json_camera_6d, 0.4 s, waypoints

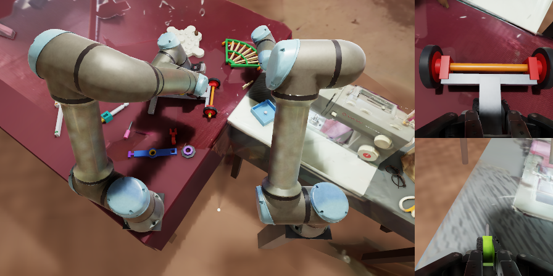R 391 -258 1215, 58 52 62, -27 85 -46, 14. L -39 -200 1168, 35 49 80, -11 87 -48, 29. Camera 975, -1 -47 -88
{"right": {"position": [0.391, -0.258, 1.215], "rotation": [0.765, -0.098, -0.637, -0.272, 0.848, -0.456], "gripper": 0.014}, "left": {"position": [-0.039, -0.200, 1.168], "rotation": [0.931, -0.078, -0.357, -0.112, 0.869, -0.482], "gripper": 0.029}}

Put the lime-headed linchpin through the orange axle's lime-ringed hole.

{"right": {"position": [0.391, -0.286, 1.161], "rotation": [0.764, -0.098, -0.638, -0.272, 0.847, -0.456], "gripper": 0.000}, "left": {"position": [-0.039, -0.200, 1.167], "rotation": [0.931, -0.078, -0.356, -0.112, 0.869, -0.482], "gripper": 0.000}}
